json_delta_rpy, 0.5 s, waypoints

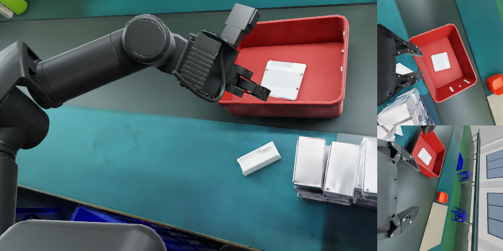R 483 -324 208, 78 23 -59, 28 -96 -1, 108. L 468 16 139, 21 -10 -97, -44 -90 0, 53. Camera 145 -202 854, 28 44 -85, 14 -90 -41

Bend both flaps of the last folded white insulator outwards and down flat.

{"left": {"position": {"x": -62.6, "y": 25.8, "z": 1.1}, "rotation": {"roll": 2.6, "pitch": 4.8, "yaw": -8.0}, "grip": 0.17}}
